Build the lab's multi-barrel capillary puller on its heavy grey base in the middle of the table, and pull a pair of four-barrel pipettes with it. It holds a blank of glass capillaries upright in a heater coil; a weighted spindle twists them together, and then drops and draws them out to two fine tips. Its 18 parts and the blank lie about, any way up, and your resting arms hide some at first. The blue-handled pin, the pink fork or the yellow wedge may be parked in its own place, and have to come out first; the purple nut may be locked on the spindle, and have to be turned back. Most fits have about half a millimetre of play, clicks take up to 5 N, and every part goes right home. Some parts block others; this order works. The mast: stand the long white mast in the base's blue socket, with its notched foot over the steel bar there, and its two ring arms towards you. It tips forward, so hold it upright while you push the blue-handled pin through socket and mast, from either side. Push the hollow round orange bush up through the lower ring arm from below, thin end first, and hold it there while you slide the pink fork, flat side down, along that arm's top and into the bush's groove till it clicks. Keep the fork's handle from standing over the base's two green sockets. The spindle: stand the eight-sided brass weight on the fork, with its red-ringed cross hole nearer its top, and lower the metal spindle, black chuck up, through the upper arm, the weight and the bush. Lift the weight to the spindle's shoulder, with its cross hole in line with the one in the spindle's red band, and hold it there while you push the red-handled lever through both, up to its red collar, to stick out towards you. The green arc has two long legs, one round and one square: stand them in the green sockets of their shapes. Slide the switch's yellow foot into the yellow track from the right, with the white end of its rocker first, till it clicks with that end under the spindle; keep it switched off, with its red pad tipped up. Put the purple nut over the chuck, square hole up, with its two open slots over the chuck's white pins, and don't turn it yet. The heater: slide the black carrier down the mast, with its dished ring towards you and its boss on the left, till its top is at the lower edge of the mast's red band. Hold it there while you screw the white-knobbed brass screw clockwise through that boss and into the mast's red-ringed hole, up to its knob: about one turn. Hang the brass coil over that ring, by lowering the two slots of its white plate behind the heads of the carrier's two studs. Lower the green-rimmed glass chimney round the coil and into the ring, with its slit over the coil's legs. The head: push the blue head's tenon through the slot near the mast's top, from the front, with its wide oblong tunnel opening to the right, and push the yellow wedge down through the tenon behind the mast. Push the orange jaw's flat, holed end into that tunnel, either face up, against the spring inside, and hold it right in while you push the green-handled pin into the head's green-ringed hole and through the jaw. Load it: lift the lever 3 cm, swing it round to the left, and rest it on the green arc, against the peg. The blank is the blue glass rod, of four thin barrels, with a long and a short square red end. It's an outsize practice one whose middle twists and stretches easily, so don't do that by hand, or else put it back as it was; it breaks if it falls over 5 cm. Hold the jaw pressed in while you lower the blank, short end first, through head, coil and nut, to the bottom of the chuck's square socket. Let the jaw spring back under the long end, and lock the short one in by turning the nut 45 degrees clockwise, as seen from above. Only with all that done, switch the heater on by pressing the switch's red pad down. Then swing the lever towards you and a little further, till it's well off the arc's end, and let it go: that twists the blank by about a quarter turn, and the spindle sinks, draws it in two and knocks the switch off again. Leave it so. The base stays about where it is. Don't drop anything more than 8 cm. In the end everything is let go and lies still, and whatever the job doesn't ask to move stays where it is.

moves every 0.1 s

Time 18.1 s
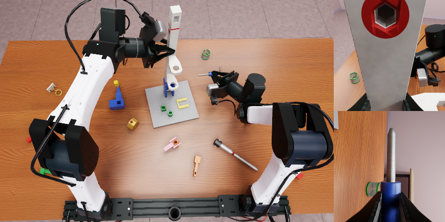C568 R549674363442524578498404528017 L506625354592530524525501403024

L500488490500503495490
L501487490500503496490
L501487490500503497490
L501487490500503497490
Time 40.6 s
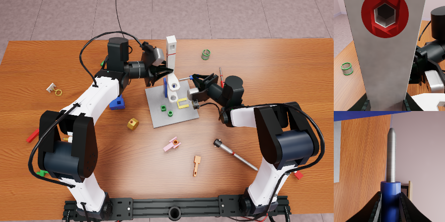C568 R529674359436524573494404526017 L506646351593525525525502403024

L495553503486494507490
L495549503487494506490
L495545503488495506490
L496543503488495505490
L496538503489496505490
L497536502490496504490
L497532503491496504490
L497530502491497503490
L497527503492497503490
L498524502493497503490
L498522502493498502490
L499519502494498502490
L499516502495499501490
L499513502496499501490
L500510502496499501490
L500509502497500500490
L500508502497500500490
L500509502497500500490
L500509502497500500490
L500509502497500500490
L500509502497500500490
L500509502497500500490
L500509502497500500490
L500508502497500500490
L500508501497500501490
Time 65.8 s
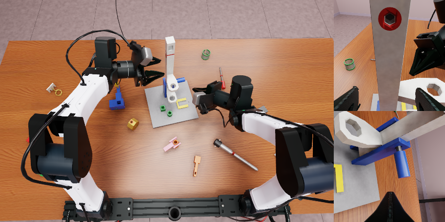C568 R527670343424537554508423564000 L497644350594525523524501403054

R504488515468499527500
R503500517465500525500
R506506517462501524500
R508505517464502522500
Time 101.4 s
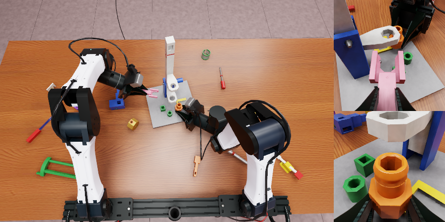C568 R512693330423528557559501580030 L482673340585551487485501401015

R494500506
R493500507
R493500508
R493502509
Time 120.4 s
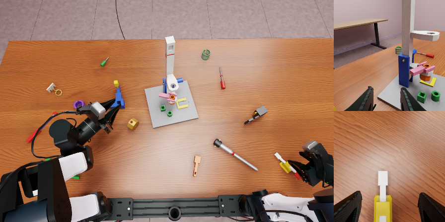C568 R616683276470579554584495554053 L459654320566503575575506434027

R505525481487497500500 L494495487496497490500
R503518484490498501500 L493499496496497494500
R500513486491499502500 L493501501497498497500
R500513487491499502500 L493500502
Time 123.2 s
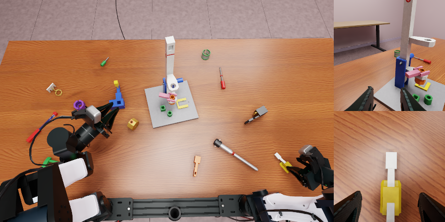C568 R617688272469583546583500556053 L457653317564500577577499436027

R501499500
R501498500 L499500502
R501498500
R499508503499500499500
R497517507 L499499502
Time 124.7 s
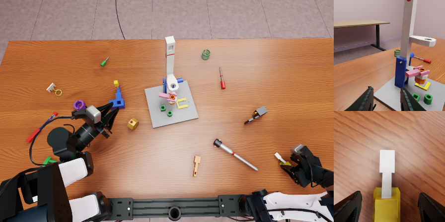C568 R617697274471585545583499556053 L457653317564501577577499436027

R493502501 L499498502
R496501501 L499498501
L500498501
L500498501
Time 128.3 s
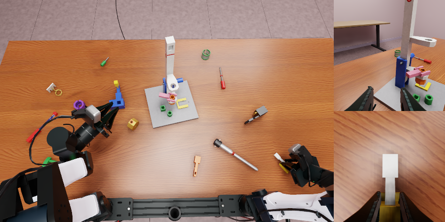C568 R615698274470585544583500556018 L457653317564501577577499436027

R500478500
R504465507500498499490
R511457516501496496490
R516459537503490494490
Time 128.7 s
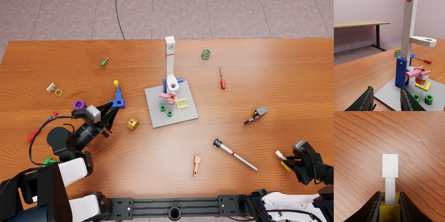C568 R614689277466584542580503560018 L457653317564501577577499436027

R514463553503485494490
R504466569504481495490
R494469576503479497490
R479470578503479498490
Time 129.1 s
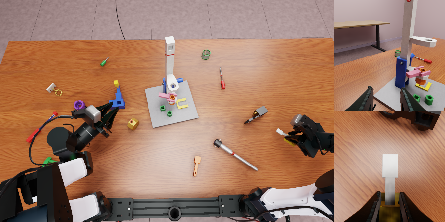C568 R613678299461585535562496578018 L457653317564500577577499436027

R471471578503479498490
R457480572502479500490
R449489568501478501490
R438499558499478502490
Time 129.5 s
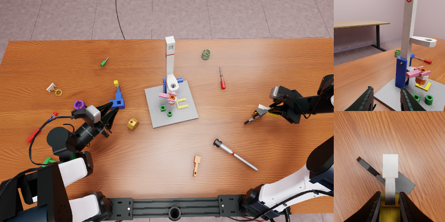C568 R597674323454585524537494593018 L457653317564500577577499436027

R432503552499477502490
R426504543499478502490
R423505539499478502490
R421506530498479501490
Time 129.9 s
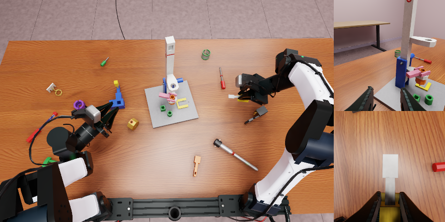C568 R570677336448585507509497600018 L457653317564500577577499436027

R421508525499480501490
R426508516499482501490
R432508511499484501490
R444507506499487501490
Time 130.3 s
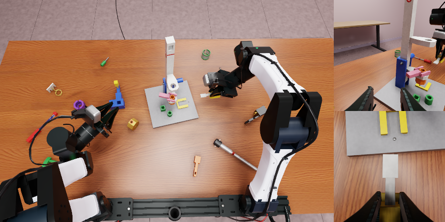C568 R544681340448585493485499599018 L457653317564500577577499436027

R452508504499490501490
R465513502499494501490
R473519502
R480523502
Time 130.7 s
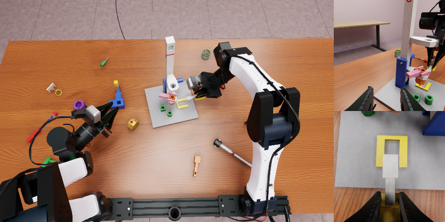C568 R531686341448585490477498597018 L457653317564500577577499436027

R484527497
R490522494496501500490
R496514495496501500490
R499507498497501500490
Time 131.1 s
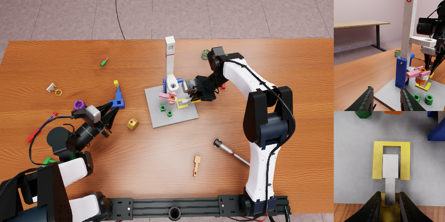C568 R528690339449585489477499597018 L457653317564500577577499436027

R500505500
R500505500
R500505500
R500505500
R500505500
R500505500
R500505500
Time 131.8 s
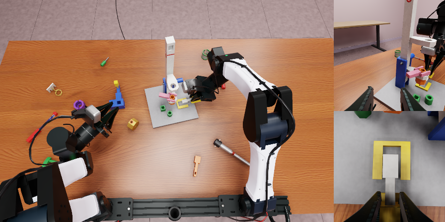C568 R528691339449585488477500597018 L457653317564500577577499436027

R500504501
hold
R500498502
R500496502
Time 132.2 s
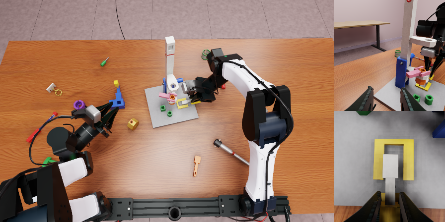C568 R528692339449585487477501597018 L457653317564500577577499436027

R500496502
R500497502
R500497502
R500497502
R500497502
R500497502
R500497502
R500497502
R500497503
R500497503
R500497503
R497501503501501499490
R493505502
R493507500
R494508498
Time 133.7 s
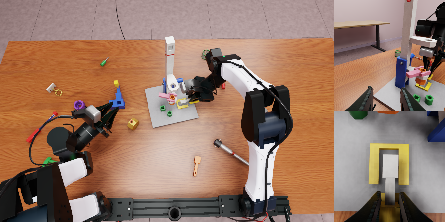C568 R526692340448585489478500598018 L457653317564500577577499436027

R498508497
R500508496
R500508496
R500508496
R501508496
R500508496
R500508496
R500508496
R500508496
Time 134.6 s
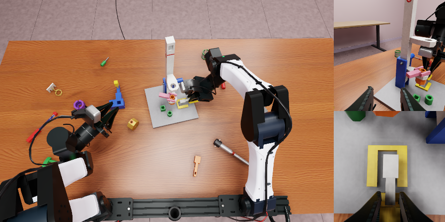C568 R526693340448585489479500598018 L457653317564500577577499436027

R500508496
R501507495
R501505496
R501504497
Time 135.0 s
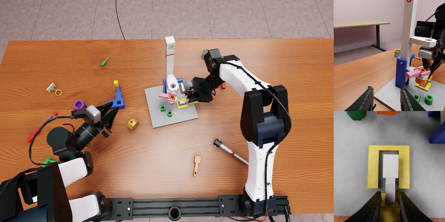C568 R526694339448585488478500598018 L457653317564500577577499436027

R501504498
R501503498
R501503498
R501503498
R501503498
R501503498
R501503498
R502503498
R502503499
R501502500
R501502500
R501501500
R500503499500500497490
R499506499500500496490
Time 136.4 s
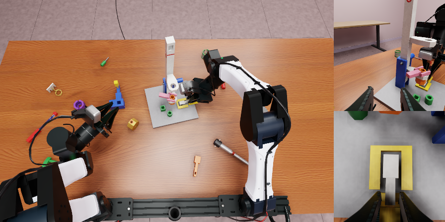C568 R526694339449585488478501598018 L457653317564500577577499436027

R495505497500500497490
R492505495
R489503493499499499490
R486501491498498500490
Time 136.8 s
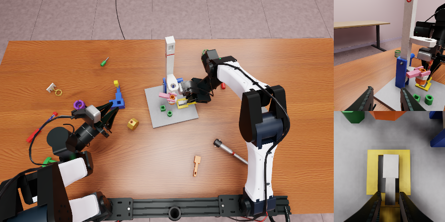C568 R524694339450586489479501598018 L457653317564500577577499436027

R485501491498497501490
R485501491499497501490
R489500495500498500490
R493499497501499499490
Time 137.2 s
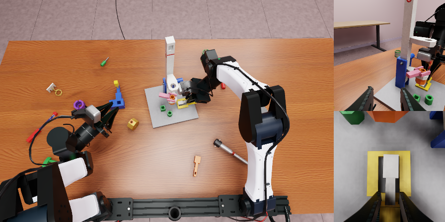C568 R524694339450586489480501598018 L457653317564500577577499436027

R494499497
R493499497
R493499497
R493499497
R494499497
R494499497
R493499497
R493499497
R495496497501497502490
R497492497501496505490
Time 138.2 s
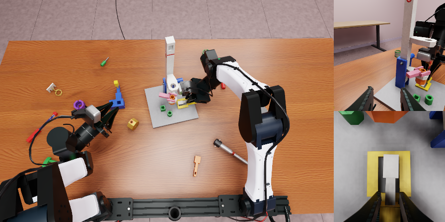C568 R524694339450586489480501598018 L457653317564500577577499436027

R492492495501496507490
R488491494500496508490
R486491494500497508490
R484490494499497508490
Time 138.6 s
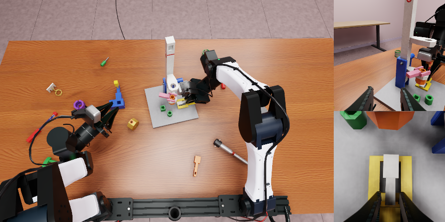C568 R523694338448585488478501598018 L457653317564500577577499436027

R483490494499497508490
R484490494499497508490
R489493496499498506490
R494496499499499504490
R494496499499499504490
R494496499500499504490
R494496499500499504490
R494496498500499504490
R494496498500499504490
R495496498500499504490
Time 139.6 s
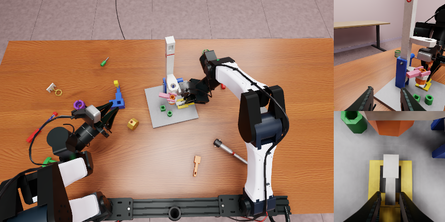C568 R522694338447584488478500598019 L457653317564500577577499436027

R495496499500499503490
R495496498500499503490
R495496499500499503490
R495496499500499503490
R495496499500499503490
R495496499500499503490
R495496499500499503490
R495496499500499503490
R495496499500499503490
R496496499500499503490
R496496499500499503490
R496497499500499503490
R496497499500499503490
R496496499500500503490
R496496499499500503490
R496496499499500503490
R496496499500499503490
R496496499500499503490
R496496499
R495499498498499505490
R495501496497499507490
R492500495497499508490
R489499494496499508490
R487498493496498509490
R484498492496498509490
R481497491496498510490
R481497491496498510490
R478497490496498510490
R475497490496498510490
R475497489496498510490
R500500500500500500490
hold
hold
hold
hold
R500500500
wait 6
R500503499499500499490
R500506497499500497490
R500508496498500496490
R500510495498500495490
R497509494498499496490
R494508493498499496490
R492507492498499497490
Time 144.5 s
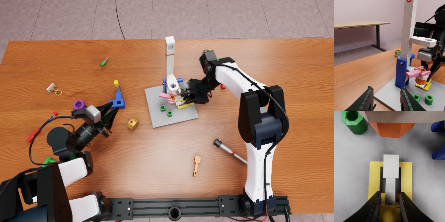C568 R521694338447584488478500597019 L457653317564500577577499436027

R491506492497498498490
R489506491497498499490
R488505491497499501490
R491505493497499501490
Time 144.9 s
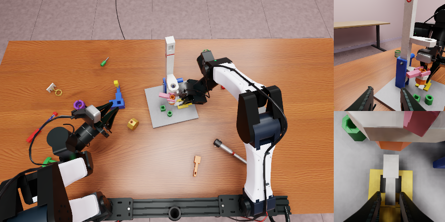C568 R519694338447584487476500597019 L457653317564500577577499436027

R492505491496500502490
R492504492495500503490
R491505491496500502490
R490505491496499501490
R489505490496499500490
R488505490496499499490
R488505491496499500490
R487504491496499501490
R487504491496499502490
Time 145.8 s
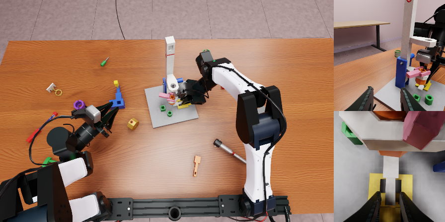C568 R518694337447584487476500597019 L457653317564500577577499436027

R488504490496500503490
R487504490496500502490
R487504490496499501490
R490504492497500500490
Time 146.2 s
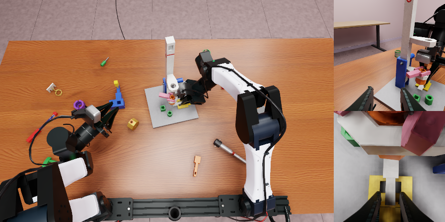C568 R518694337446583487477500597019 L457653317564500577577499436027

R500500500500500500490
hold
hold
hold
hold
R500500500
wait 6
R498503497499500498490
R496507494498501496490
R491505492498500498490
R487504490497499499490
R485503490497499500490
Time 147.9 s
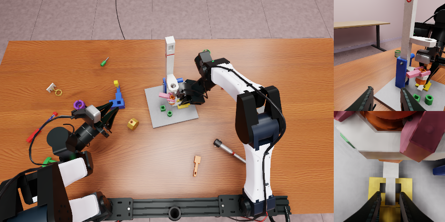C568 R517694337446583487476500597019 L457653317564500577577499436027

R484502489497499502490
R486501490497499503490
R488500491496500504490
R488499491497500503490
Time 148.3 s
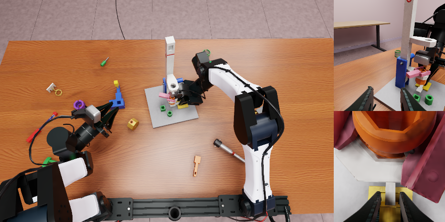C568 R515694337446583487476500597019 L457653317564500577577499436027

R486498492497500503490
R485497492498499502490
R484496492
R483495491498499503490
R481495491498499505490
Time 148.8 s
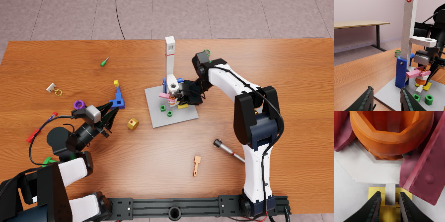C568 R515694337446583487477500597019 L457653317564500577577499436027

R480494490498498505490
R479494489498498505490
R490497495499500501490
R501501500501502497490
R501500500501501497490
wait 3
R504498503502502496490 L498501510498499499534
R508496506503503496490 L496501519495497499534
